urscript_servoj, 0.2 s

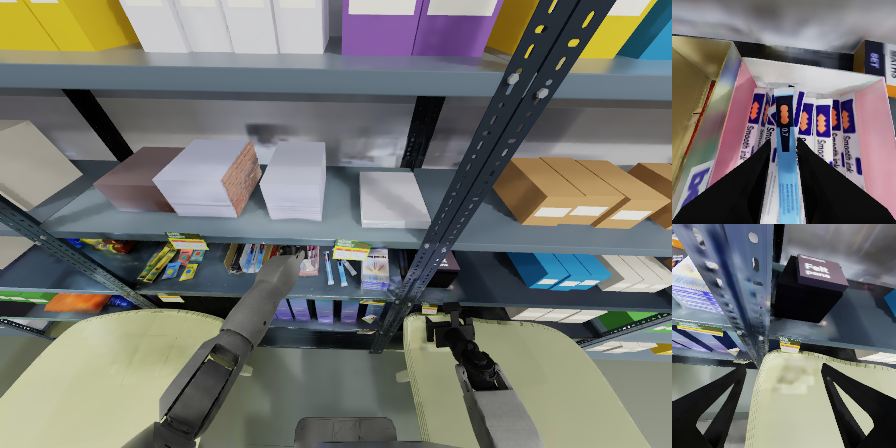R joints 32 -9 -4 118 0 -35 0, 413 -296 114, 79 -8 -61, 2 -99 16, 89. L joints 24 19 -29 -63 48 34 -27, 739 230 42, 64 8 -76, 12 -99 -1, 30. Torso joints -65. Base. Camera 157 60 842, 69 -1 -73, 0 -100 1
servoj([0.5534, -0.1566, -0.0678, 2.0587, -0.0084, -0.6036, 0.0002]) # right
rq_move(2) # right
servoj([0.4182, 0.3243, -0.5137, -1.1025, 0.8363, 0.5963, -0.4787]) # left
rq_move(169) # left
set_torso([-0.065])
set_base([0.000, 0.000, 0.0000])

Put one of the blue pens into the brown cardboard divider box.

rq_move(0) # right
servoj([0.4189, 0.3231, -0.5144, -1.1016, 0.8363, 0.5959, -0.4772]) # left
rq_move(167) # left
set_base([0.000, 0.000, -0.0006])
